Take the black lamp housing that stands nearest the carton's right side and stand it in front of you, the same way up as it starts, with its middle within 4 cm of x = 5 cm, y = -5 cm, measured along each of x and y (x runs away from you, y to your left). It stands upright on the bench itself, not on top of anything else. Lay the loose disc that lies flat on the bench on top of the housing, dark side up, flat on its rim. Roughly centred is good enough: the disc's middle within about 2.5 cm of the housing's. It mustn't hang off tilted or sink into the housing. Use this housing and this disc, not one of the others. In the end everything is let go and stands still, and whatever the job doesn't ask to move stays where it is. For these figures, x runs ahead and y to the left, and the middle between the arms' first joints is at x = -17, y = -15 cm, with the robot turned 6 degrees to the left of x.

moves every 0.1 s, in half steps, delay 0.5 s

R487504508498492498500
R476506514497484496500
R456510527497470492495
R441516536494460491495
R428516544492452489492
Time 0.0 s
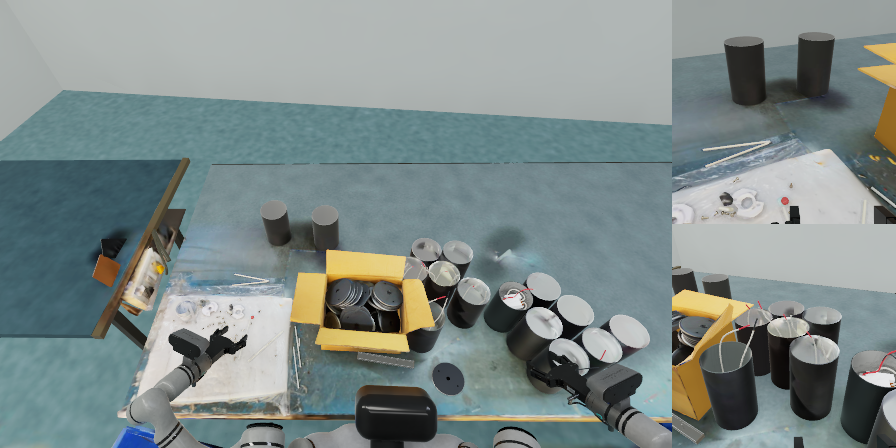C549 R621730332471557577593499536064e620718239 L414758363533556576591500460065e419741272

R423516547492448487494
R419516550492446487492
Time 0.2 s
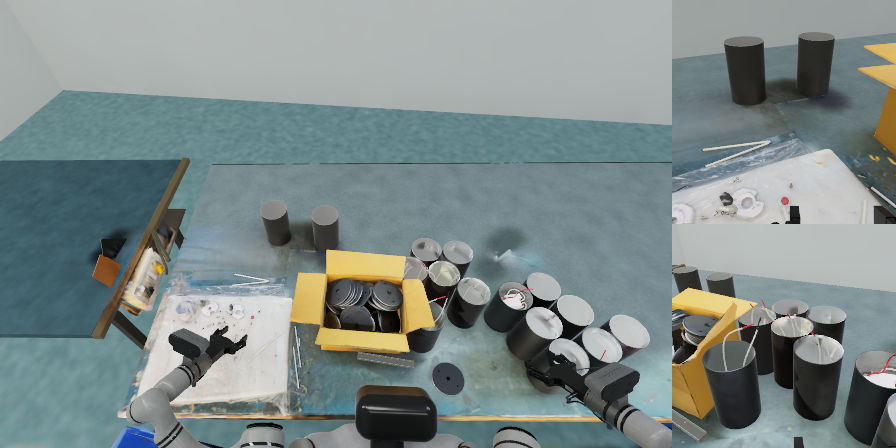C549 R619730333469558575592498539064e621717241 L414758363533556576591500460064e419741272

R419516552492446487495
R421514551494446487493
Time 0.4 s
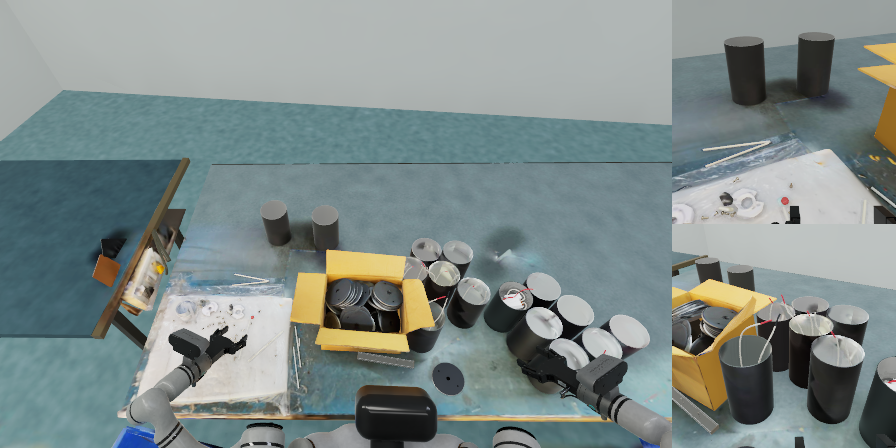C549 R614732336462560570587497550061e624716245 L414758363533556576591500460064e419741272

R421514551494446487495
R419514552494446487492
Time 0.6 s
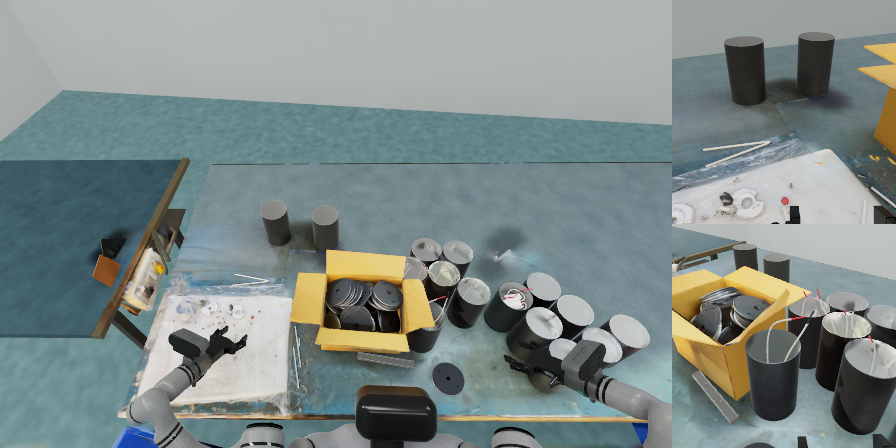C549 R606734340452564560576496565057e629714254 L414758363533556576591500460064e419741272

R417512552494446487495
R426510544494452489494
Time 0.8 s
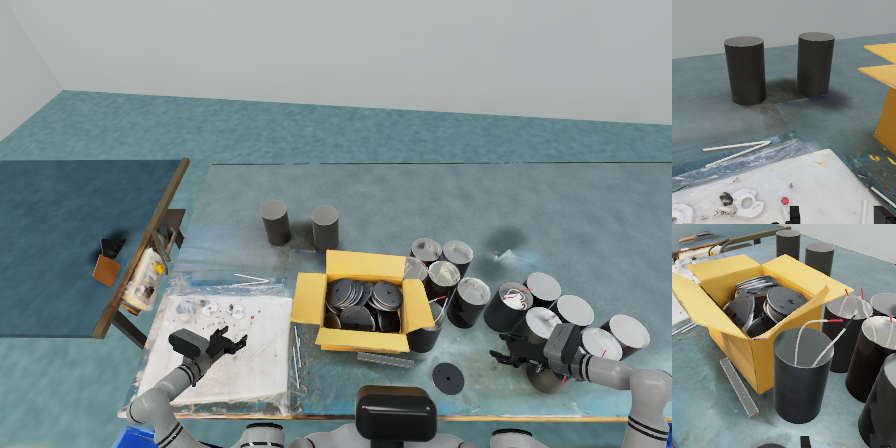C549 R598737345444568547562496579052e632712266 L414758363533556576591500460064e419741272

R433508539497458492500
R454506526497472494500
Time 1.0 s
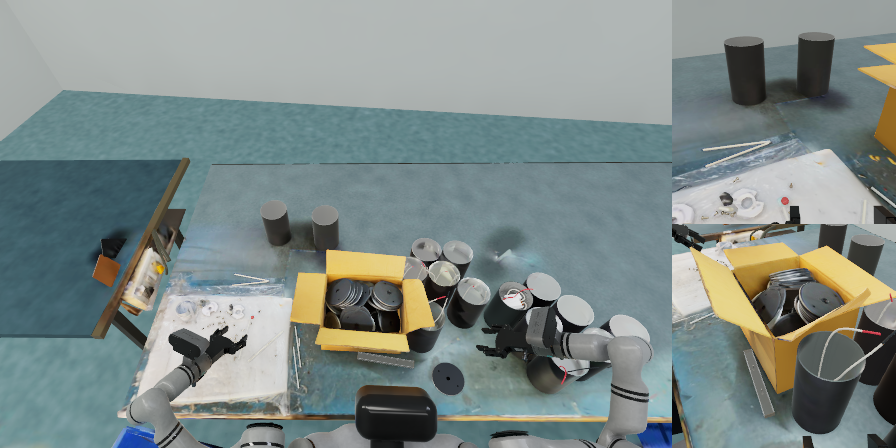C549 R589739350439572534545496589048e633709280 L414758363533556576591500460064e419741272

R468502517497482496500
R485502507498490498500
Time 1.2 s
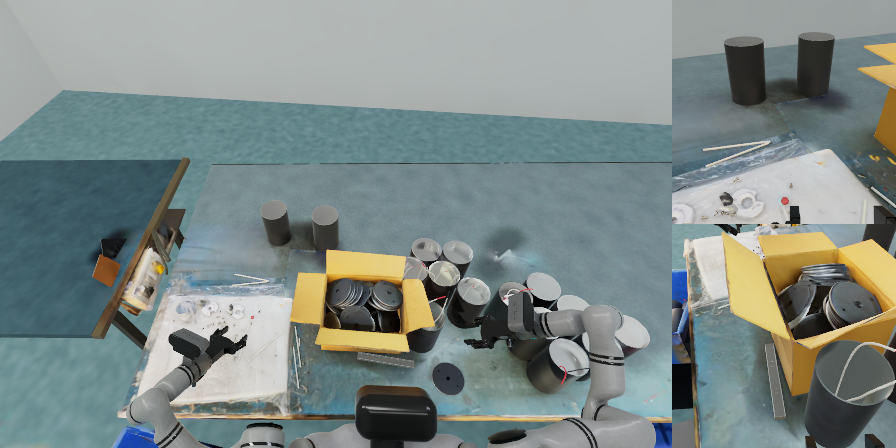C549 R582742355438576519526497596044e630705294 L414758363533556576591500460064e419741272

R494500501
hold
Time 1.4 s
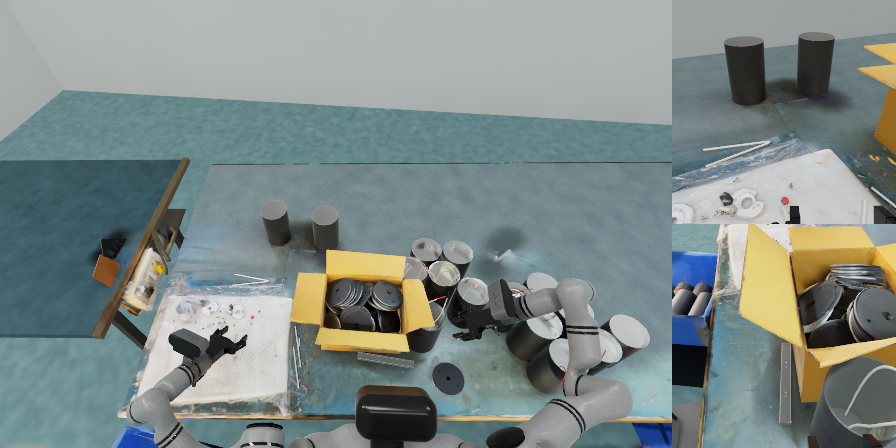C549 R575743360438578507510498600040e625702307 L414758363533556576591500460064e419741272

hold
hold
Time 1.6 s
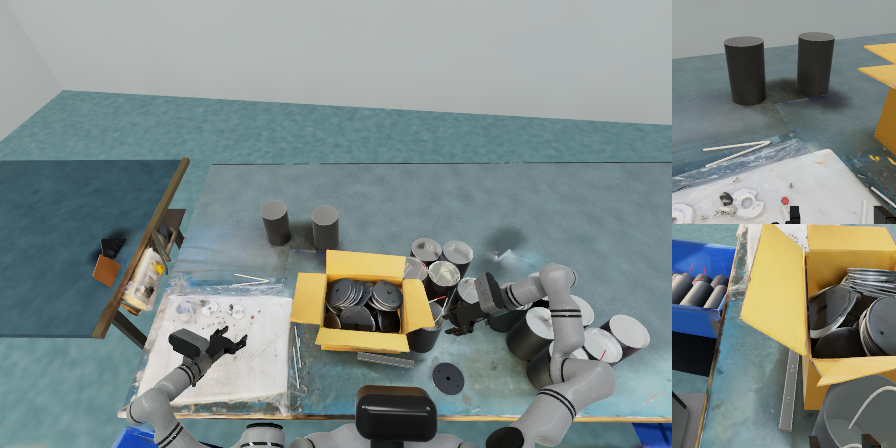C549 R570744362439580501501499600039e620700314 L414758363533556576591500460064e419741272

R488516500
R476532500
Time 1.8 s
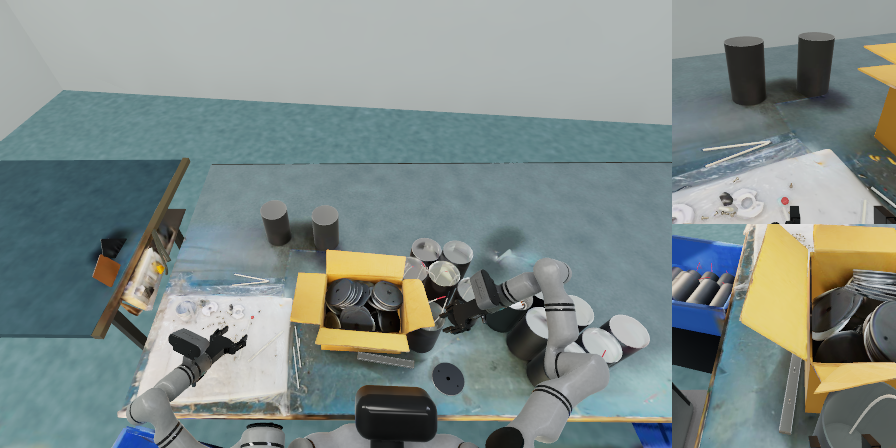C549 R569744363440580499498500600039e618699316 L414758363533556576591500460064e419741272

R463552498500500500493
R455562497500500500493
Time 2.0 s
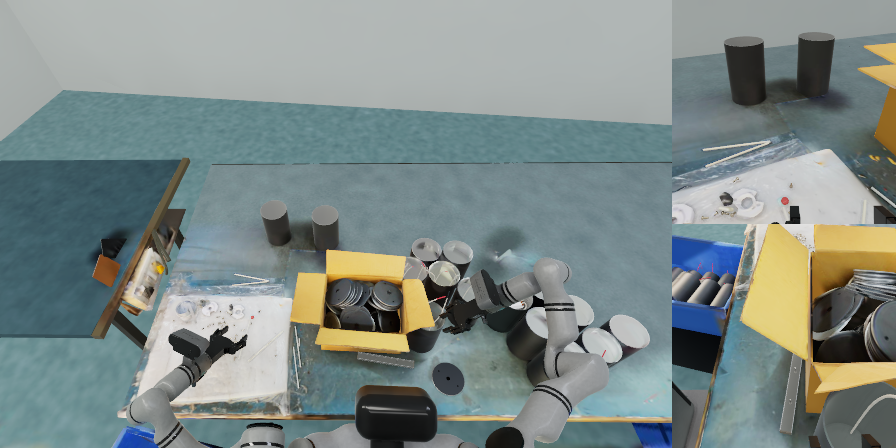C549 R569744363440580499498500600039e618699316 L414758363533556576591500460064e419741272

R461552498498500500489
R473536498498500500492
R486516500500500500469
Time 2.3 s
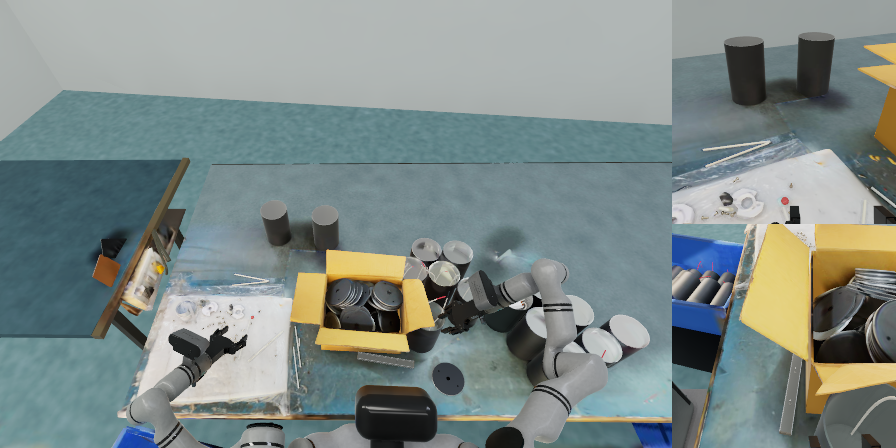C549 R568745363440580499498500600039e618701316 L414758363533556576591500460064e419741272

R496506499500500502473
R500500500500502502485
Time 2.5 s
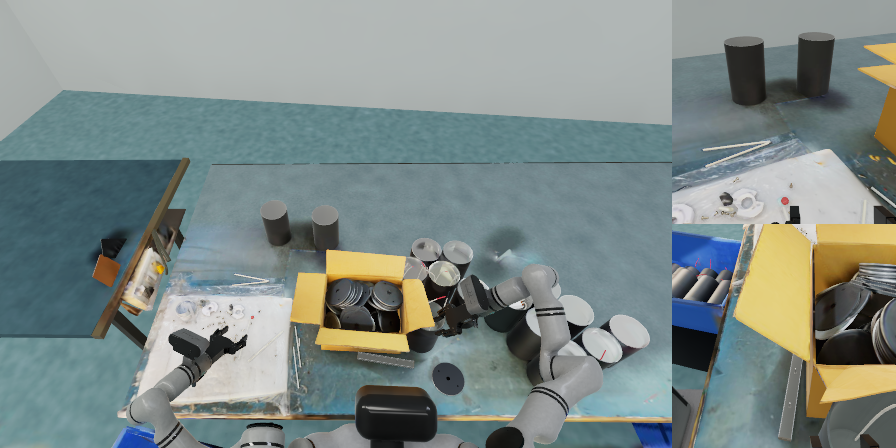C549 R564751363440580499498499600035e617705316 L414758363533556576591500460064e419741272

R500500500500502500492
R498500500500500500492
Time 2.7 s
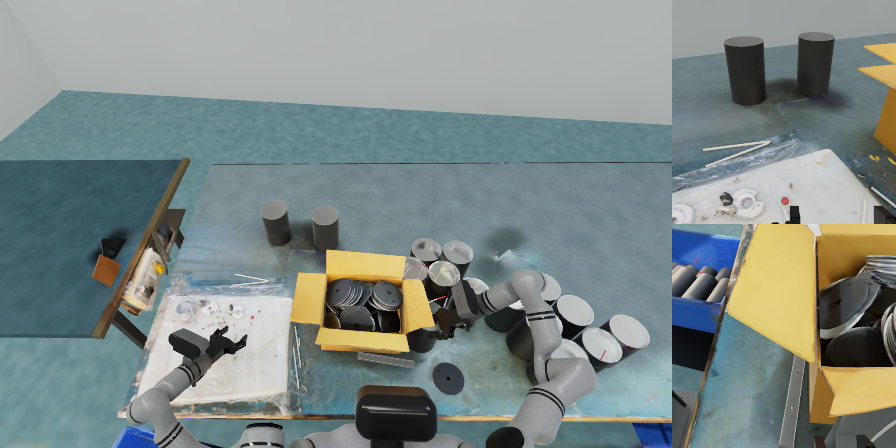C549 R560756363440580499498500600029e616708316 L414758363533556576591500460064e419741272

R500500500500500500492
hold
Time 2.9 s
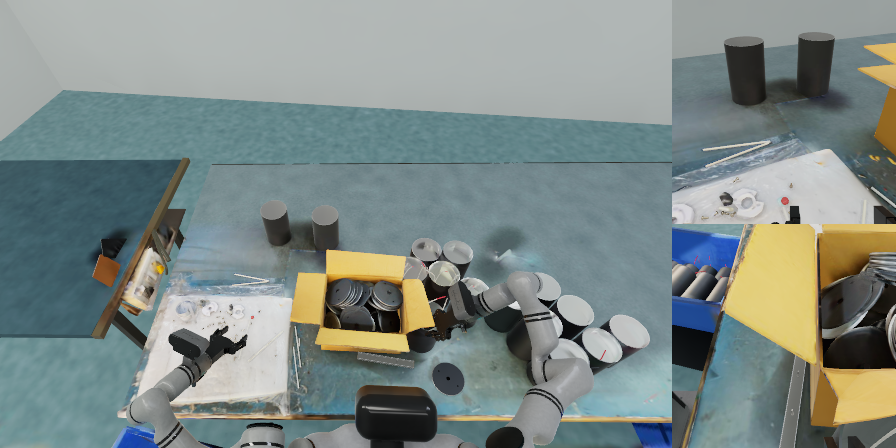C549 R559757363440580498498500600011e616709316 L414758363533556576591500460064e419741272

hold
hold
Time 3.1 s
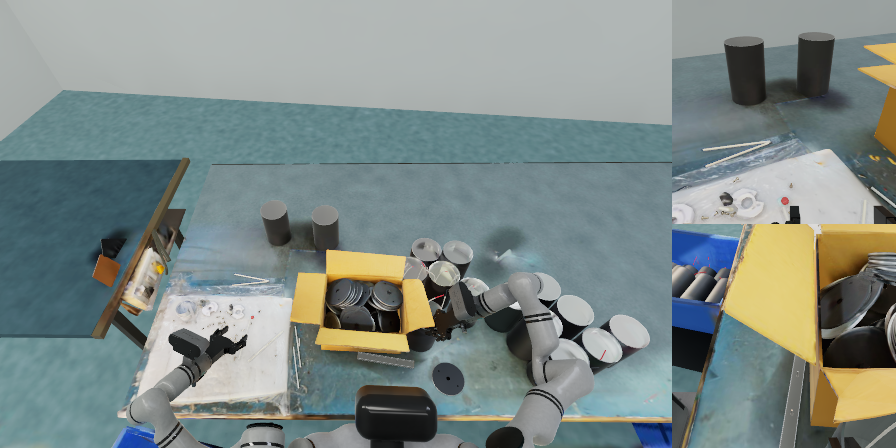C549 R559757363440580499498500600008e616709315 L414758363533556576591500460064e419741272

hold
R516490499
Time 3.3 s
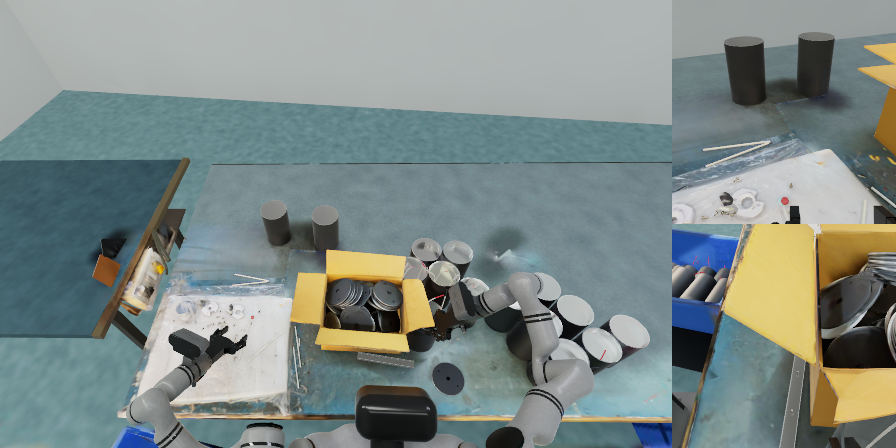C549 R559757363440580499498500600008e616709315 L414758363533556576591500460064e419741272

R532480497
R547466488
R554460481
R537470451502496502492
R514482427502494502492
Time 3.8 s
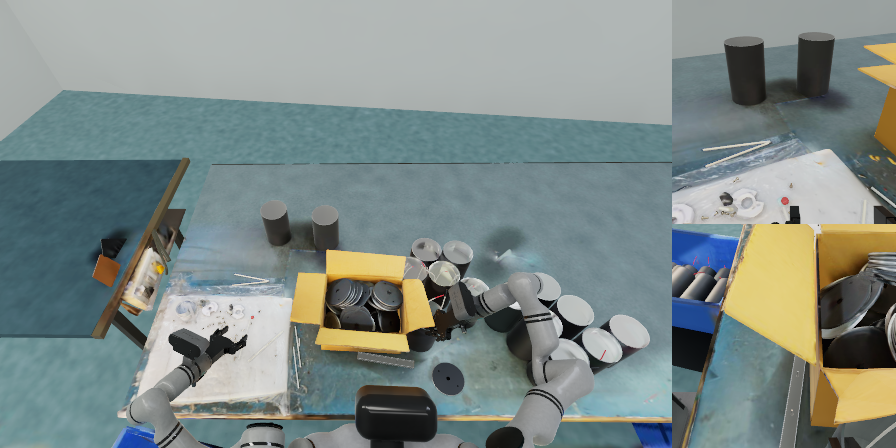C549 R560757362440580499498500600008e616709315 L414758363533556576591500460064e419741272

R501492392498490500492
R496494377500490500492
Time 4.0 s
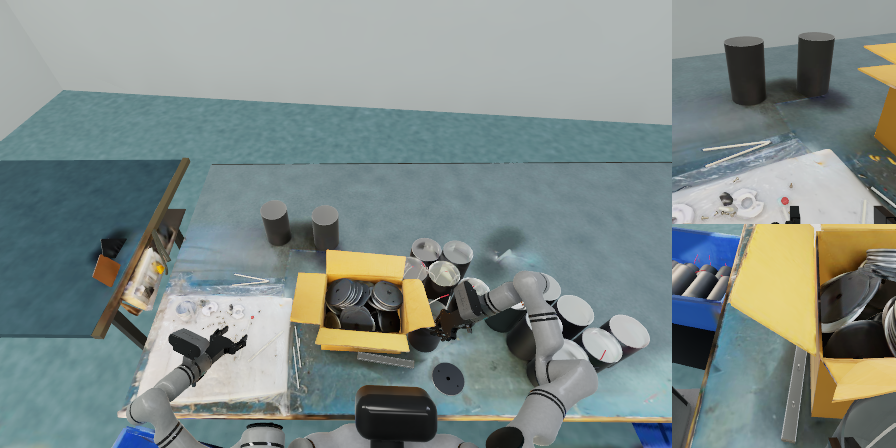C549 R564755362440580499498500600008e617707314 L414758363533556576591500460064e419741272

R470496377500488502492e535510419
R449500385500488500492e526506435
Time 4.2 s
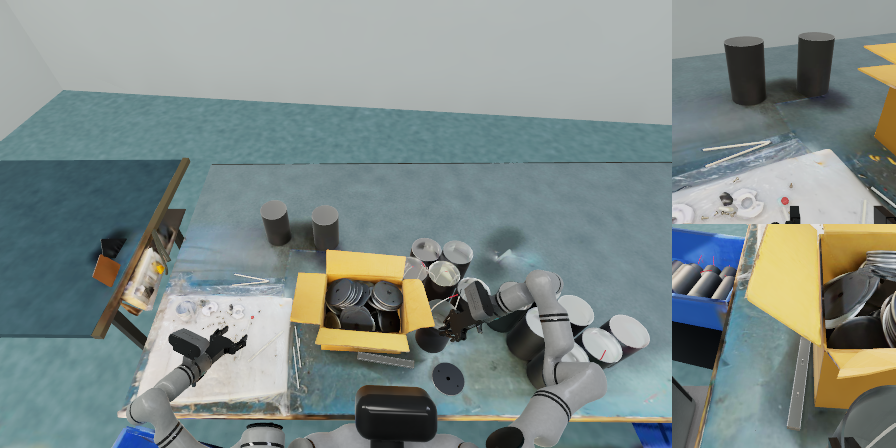C549 R569752359440580499498500600008e620706312 L414758363533556576591500460064e419741272

R413500417500490502492
R391504443500490502492
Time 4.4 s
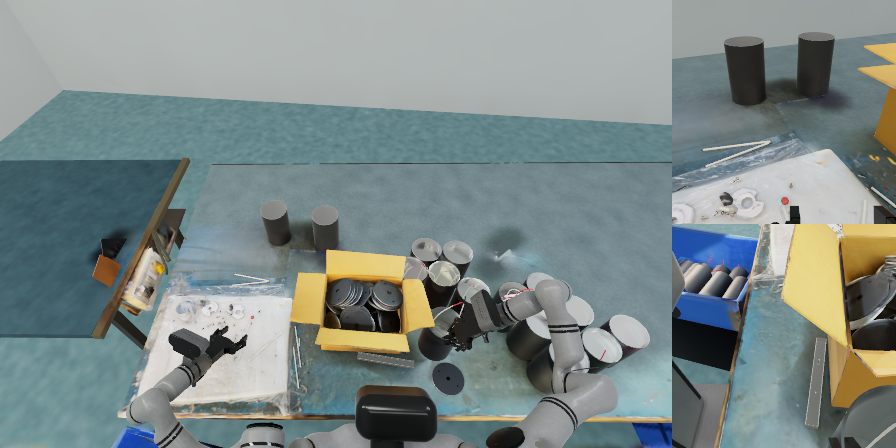C549 R569750350440580497495500600008e624708306 L414758363533556576591500460064e419741272

R372502474503490504492
R367502491504490501492
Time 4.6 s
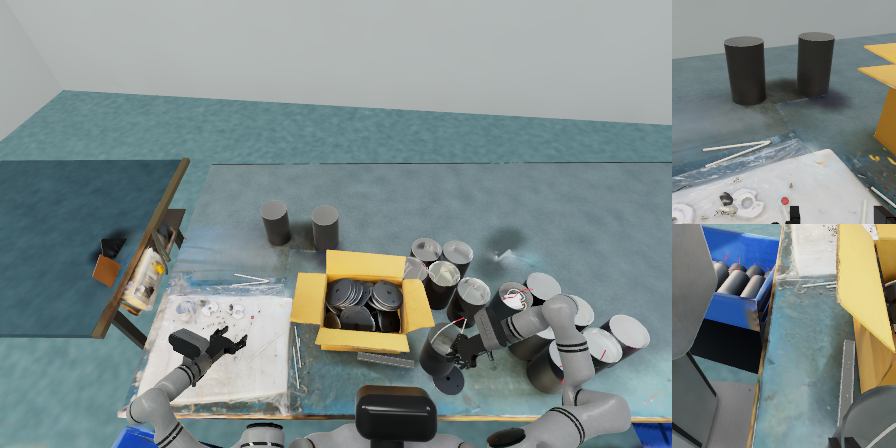C549 R568750337440580495491500600008e628710298 L414758363533556576591500460064e419741272

R363500502505490503492
R365500502505488503492
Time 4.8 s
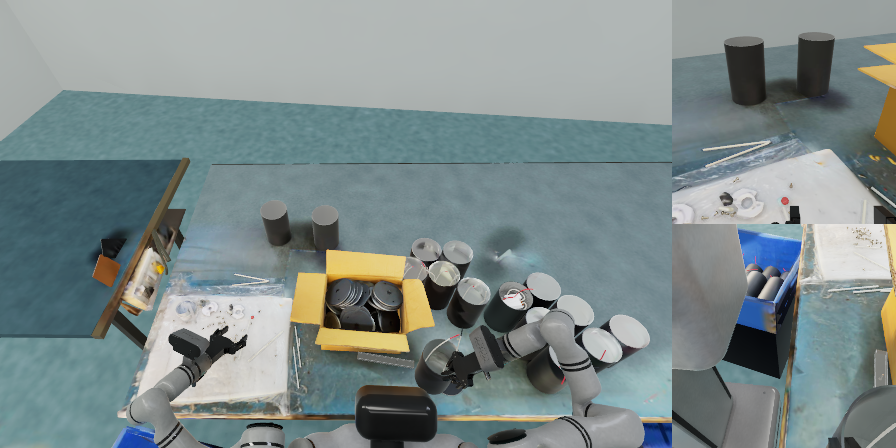C549 R561750326441580492488501599008e629711293 L414758363533556576591500460064e419741272

R367502502505490503492
R366500500503492504492
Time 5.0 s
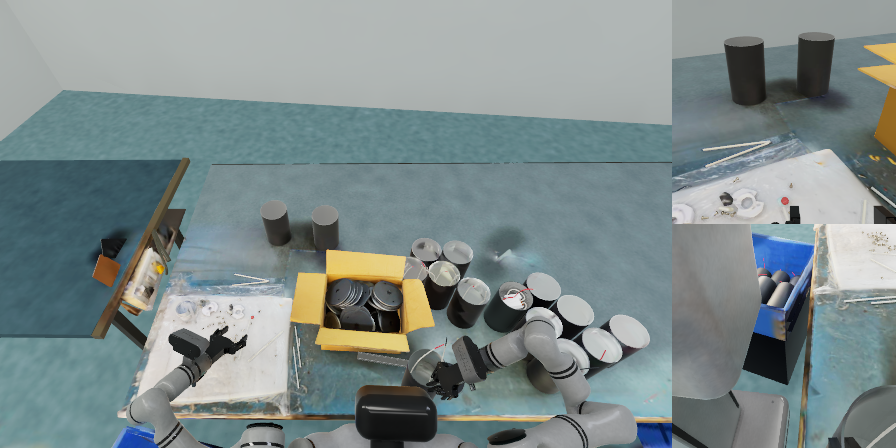C549 R549751320441580490485502599008e627713296 L414758363533556576591500460064e419741272

R386500498503492504492
R407500499503492504492
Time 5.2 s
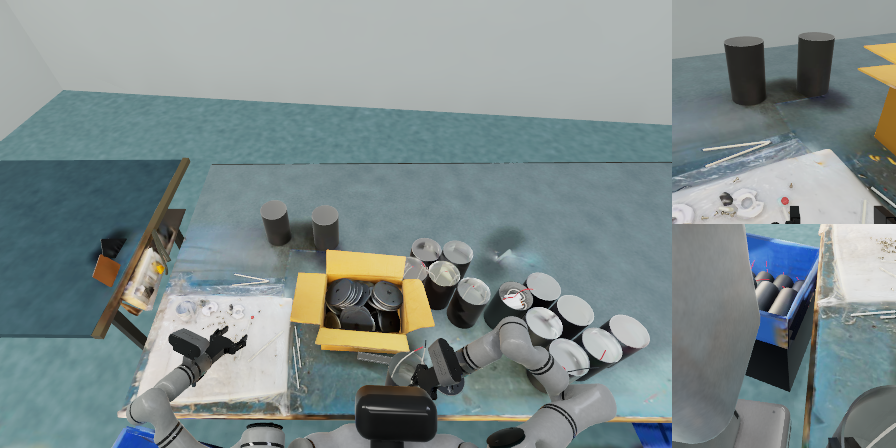C549 R536752320442581489483502599008e622713306 L414758363533556576591500460064e419741272

R445512499
R471518499
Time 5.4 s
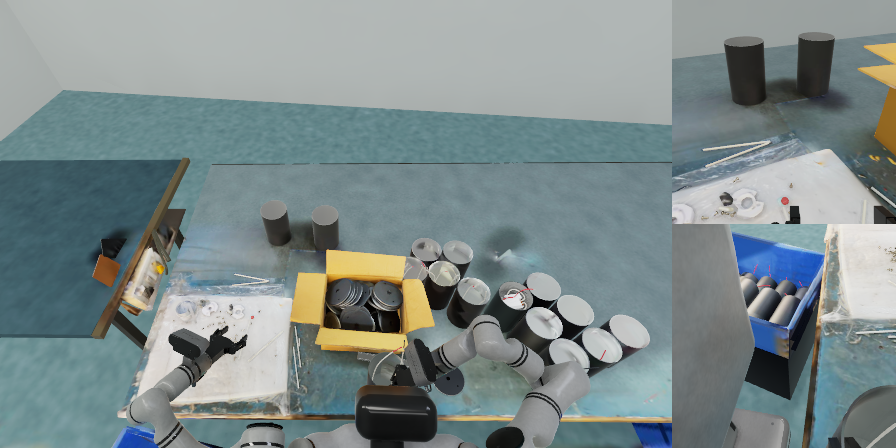C549 R523753320442581487480501598008e613714316 L414758363533556576591500460064e419741272

R490514500
R492502501
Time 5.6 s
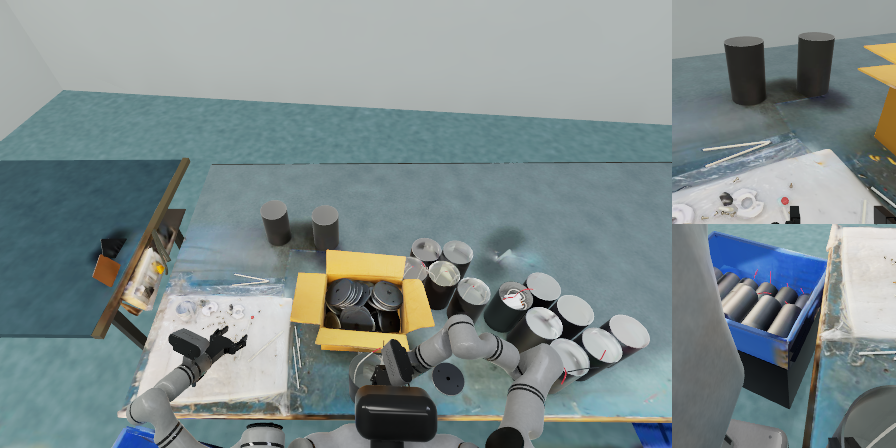C549 R510754320442580486478501598008e603714323 L414758363533556576591500460064e419741272

R496500503500500502519
R496500503500500500519
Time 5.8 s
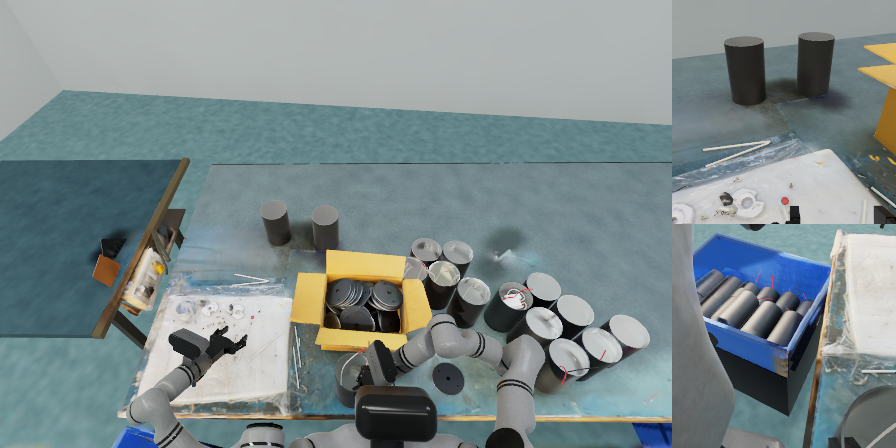C549 R503755320442580486476500597008e596714326 L414758363533556576591500460064e419741272

R498500502500500500515
hold
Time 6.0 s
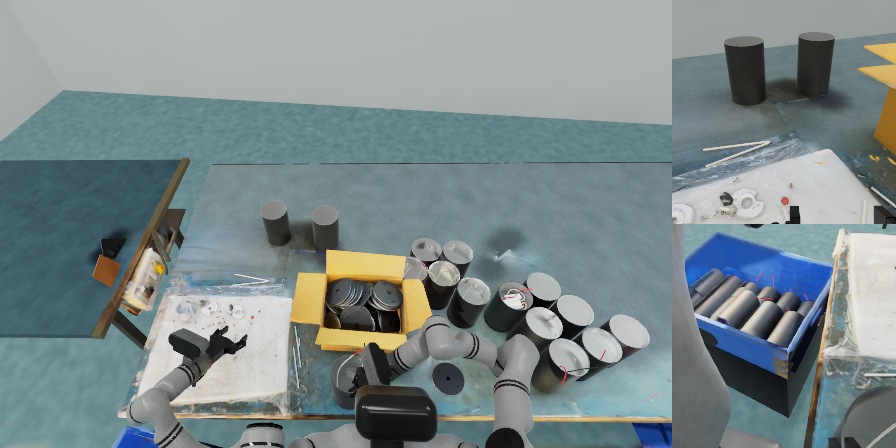C549 R501757319442580485476500597008e595715327 L414758363533556576591500460064e419741272

hold
hold
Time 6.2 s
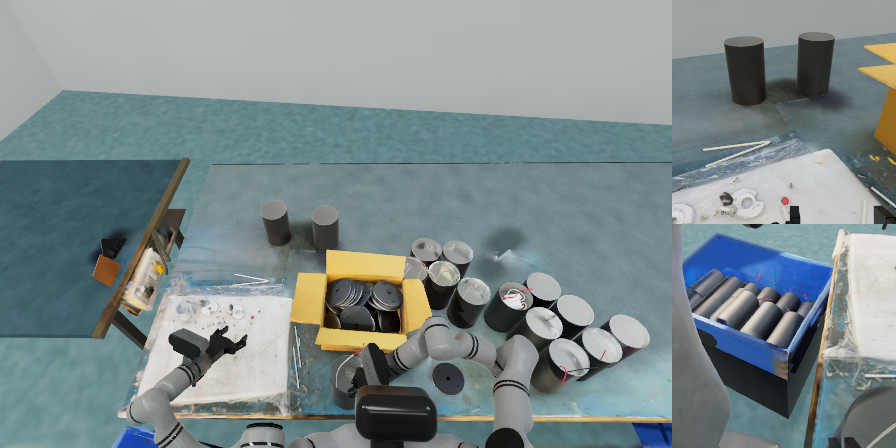C549 R500757319442580485476500597009e594716326 L414758363533556576591500460064e419741272

R512484502500500502500
R523470504499500506500
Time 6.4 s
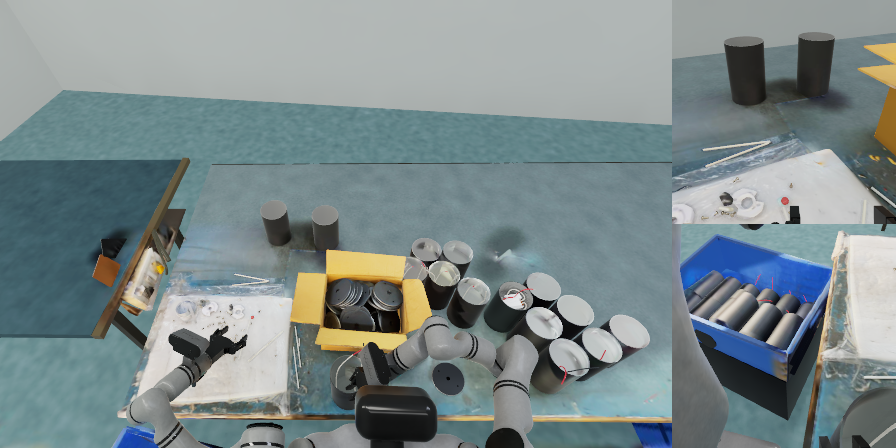C549 R500757320441580485476500597024e594716326 L414758363533556576591500460064e419741272

R538456510498500511505
R551448512498500512505
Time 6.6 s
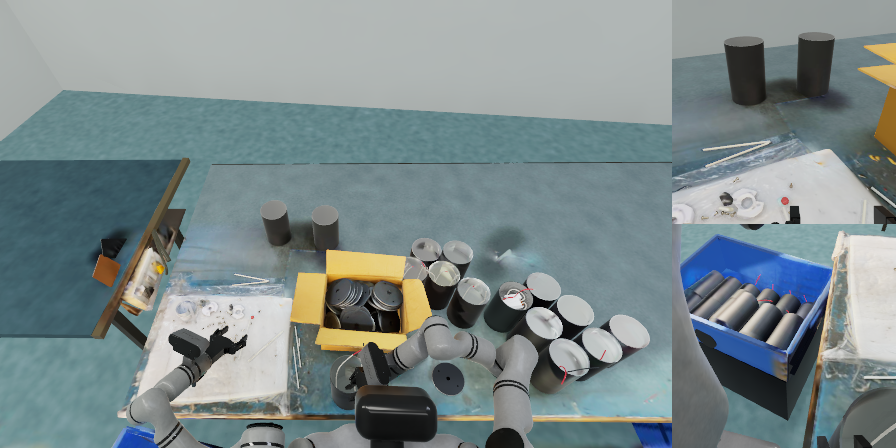C549 R500757320441580485476500597025e594716326 L414758363533556576591500460064e419741272

R566474509504500512506
R576504506508498513500
R600526502512496514505
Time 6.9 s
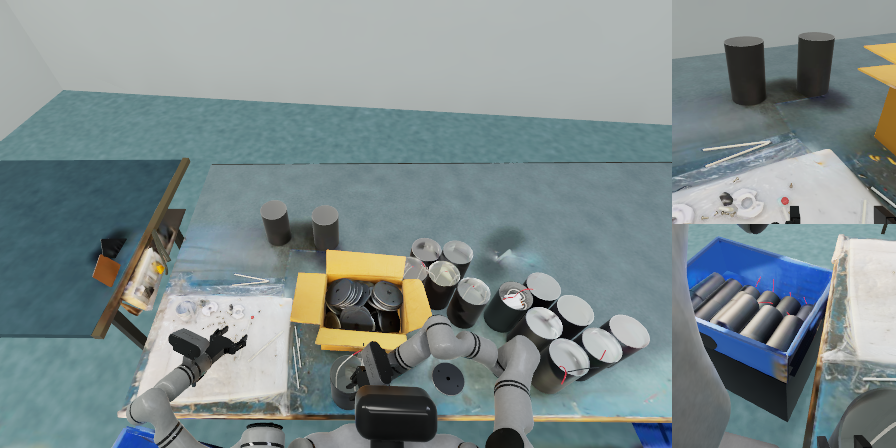C549 R501755320440579485475500597025e596716326 L414758363533556576591500460064e419741272

R616536503517494517500
R625546506521498515505
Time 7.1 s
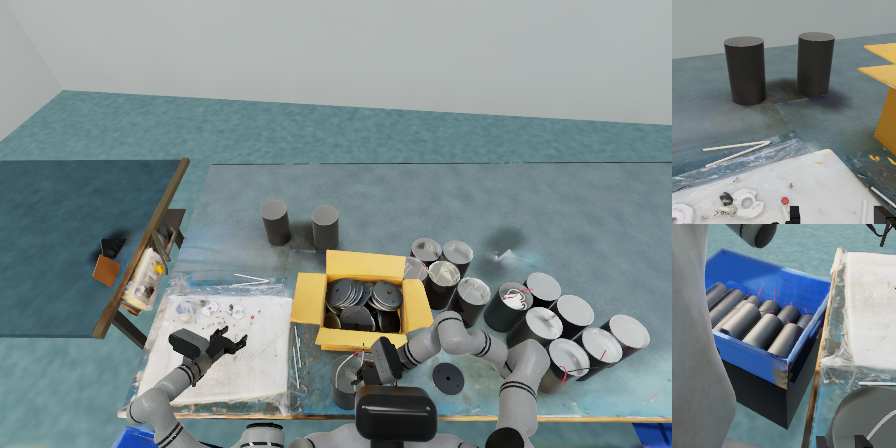C549 R505749321436576484475499597028e601715324 L414758363533556576591500460064e419741272

R621546511522502513500
R617546523531506503500
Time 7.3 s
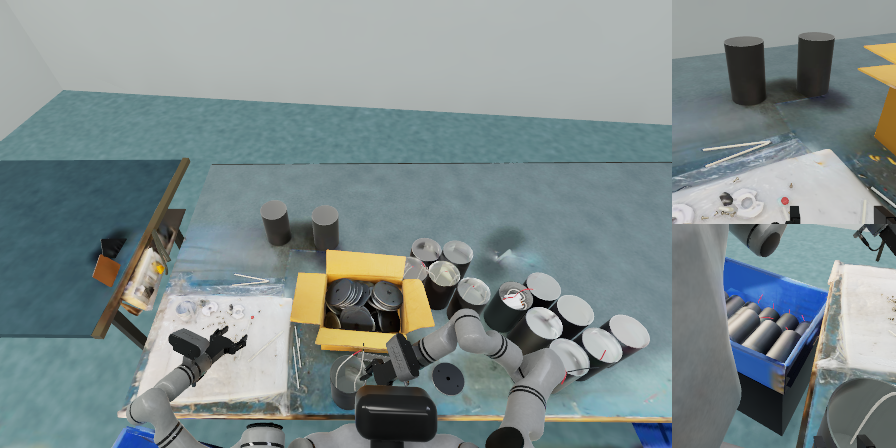C549 R512747322433573486473494596032e608717318 L414758363533556576591500460064e419741272

R614548538538510496500
R599546549542516487500
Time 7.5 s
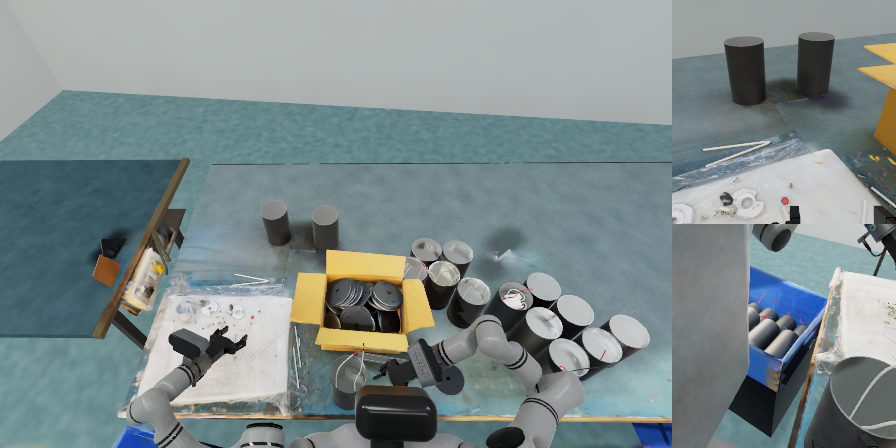C549 R522750322429569488470485594034e616721306 L414758363533556576591500460064e419741272

R586544553542520483500
R568536558543520481500
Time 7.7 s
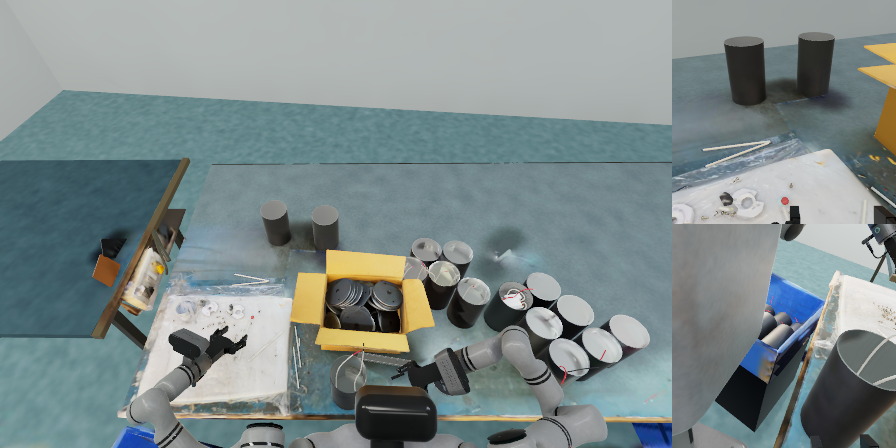C549 R535754324425566494469473591037e622726292 L414758363533556576591500460064e419741272

R560534559543522479500
R554532558543522479500
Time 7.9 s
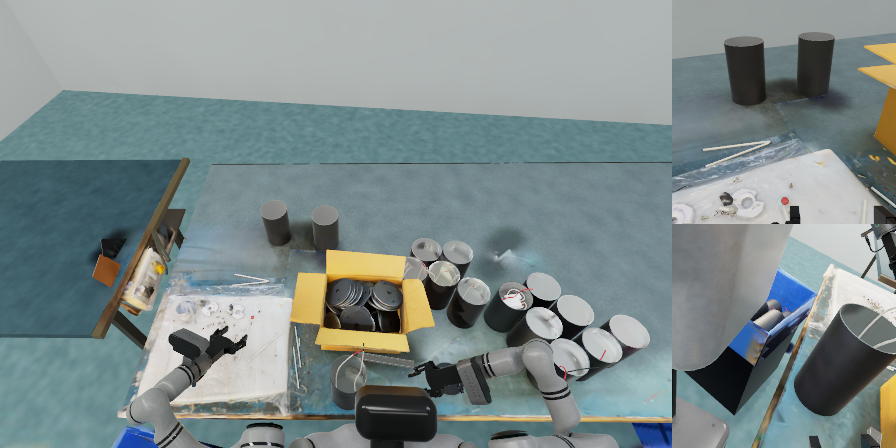C549 R547759327425566504470460587038e624728280 L414758363533556576591500460064e419741272

R554534558541524481500e423548436
R538540548533522480500e414548447
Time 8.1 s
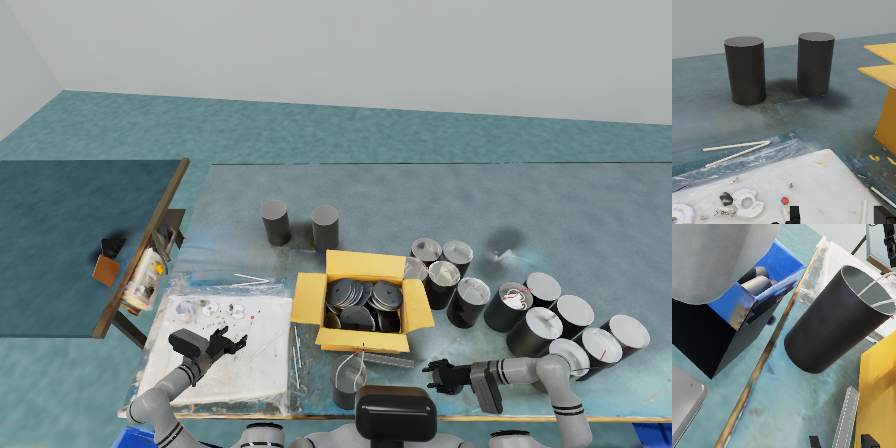C549 R557763333429568519472448581038e623729270 L414758363533556576591500460064e419741272

R524548537523524480500
R508540523514516486500
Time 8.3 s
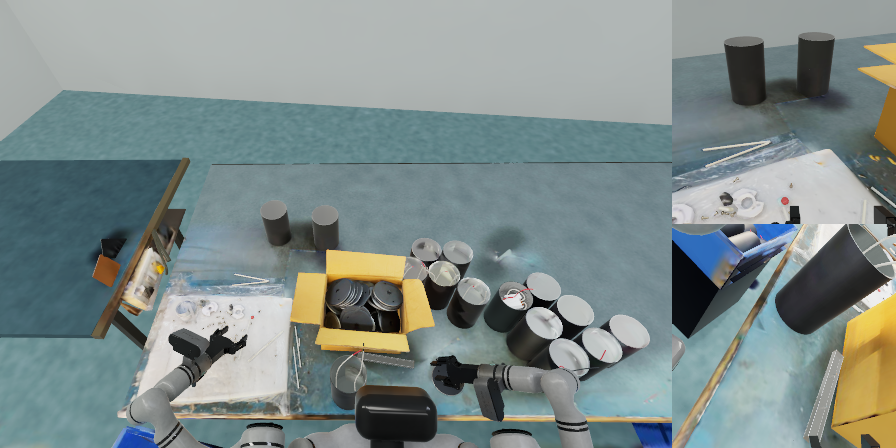C549 R564767339436569535473437573038e620732262 L414758363533556576591500460064e419741272

R502532512505512491500
R499516504501506496500
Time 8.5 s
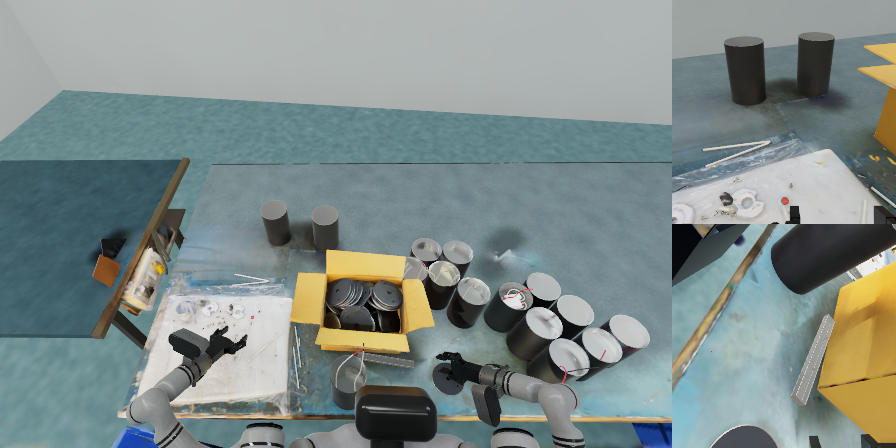C549 R570771345445566551472428564038e614736255 L414758363533556576591500460064e419741272

hold
hold
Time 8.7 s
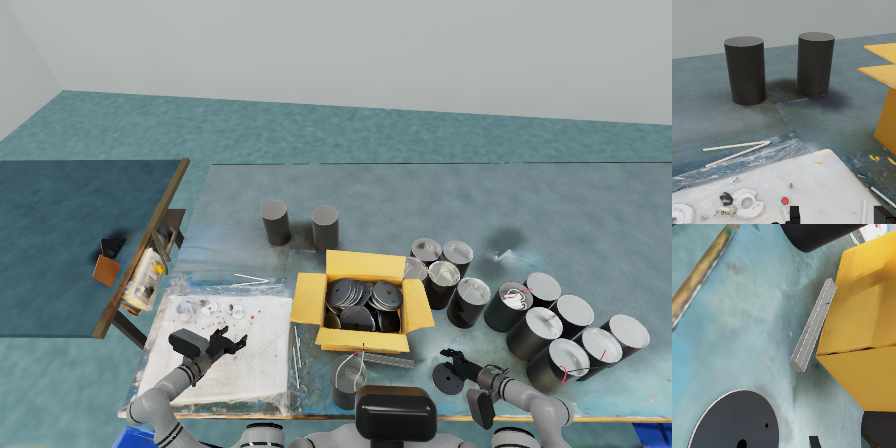C549 R574776350455564562471424558038e605740250 L414758363533556576591500460064e419741272

hold
hold
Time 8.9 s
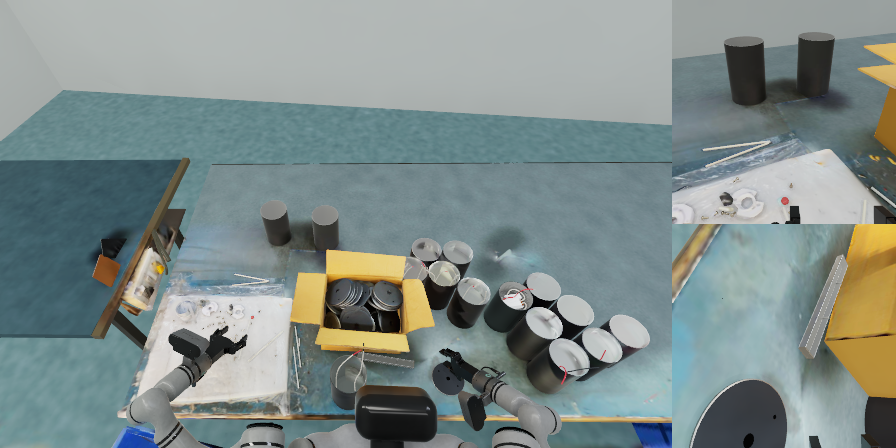C549 R574780352462564567470423556038e599743248 L414758363533556576591500460064e419741272

R492512513
R482526527
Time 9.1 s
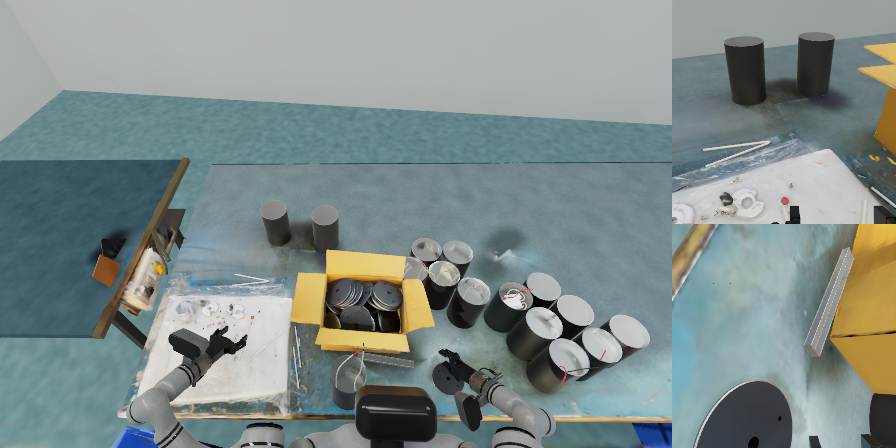C549 R574781352463564567470423557038e597744247 L414758363533556576591500460064e419741272

R477534534
R479536532
R489526518e507500507
R495516507e518492497
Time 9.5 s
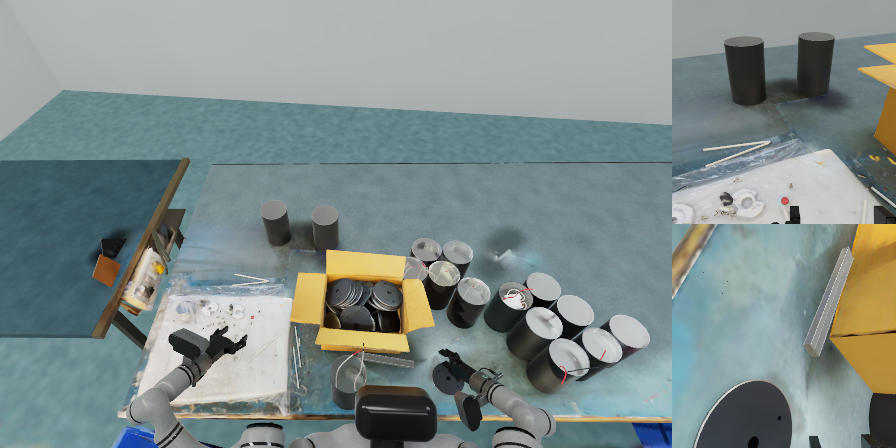C549 R574781353464564567470423557038e596744248 L414758363533556576591500460064e419741272

R504508501
R504506497
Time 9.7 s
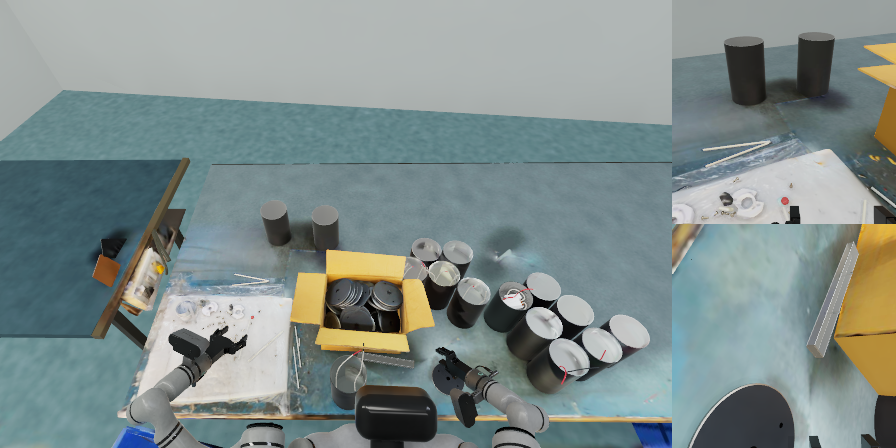C549 R572785356464564567470423557038e595746250 L414758363533556576591500460064e419741272

R503506495
R503506495
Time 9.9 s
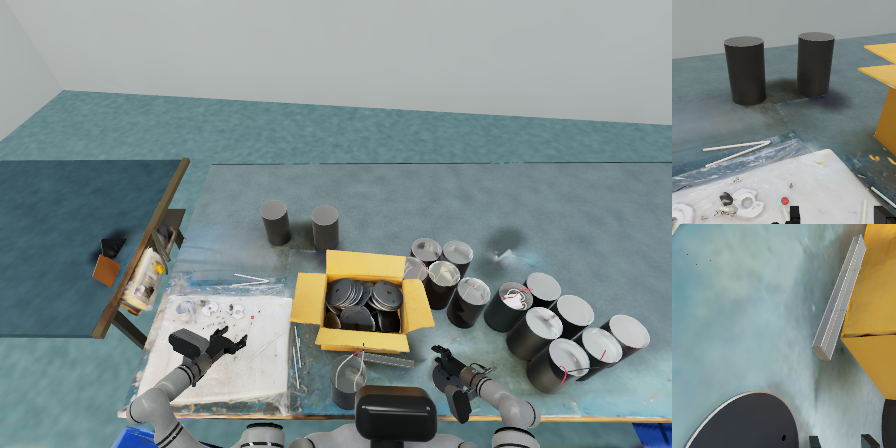C549 R570788358463564567470423557038e594747252 L414758363533556576591500460064e419741272

R503506495
R502506498
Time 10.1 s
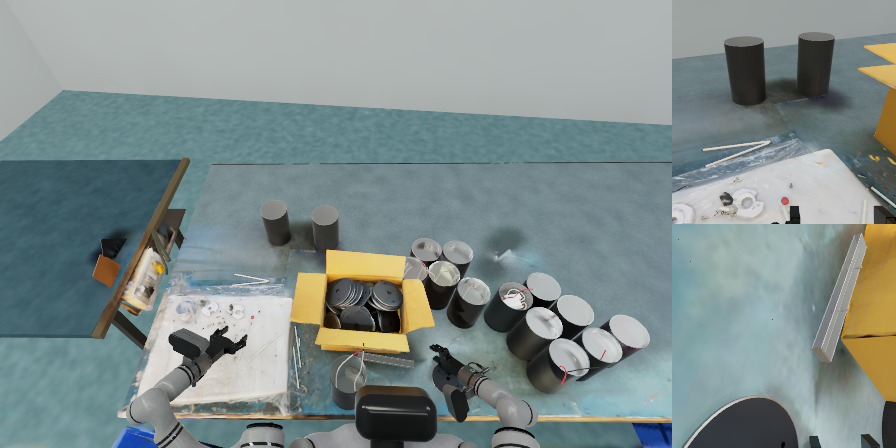C549 R570789359463563568470423556038e595746252 L414758363533556576591500460064e419741272

R502506498
R502506498
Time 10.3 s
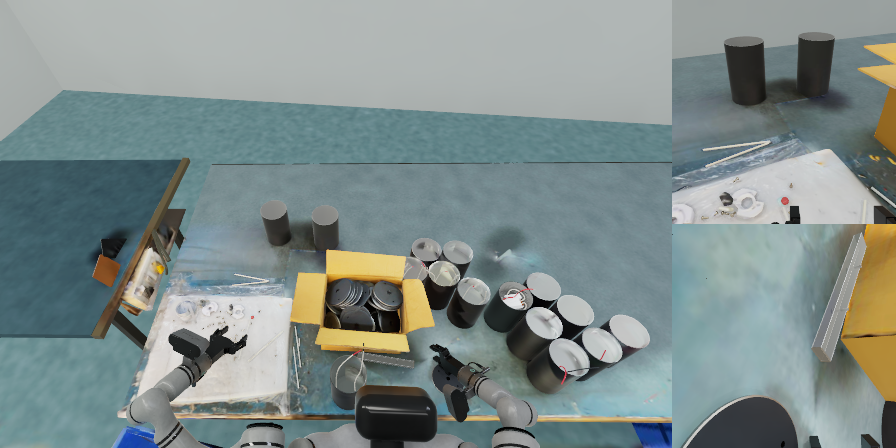C549 R570789359463563568470423556038e595746252 L414758363533556576591500460064e419741272

R507506483
R513504466
R517504453
R518504450
R520504450
R520504450e504468451
R518504450e502466451
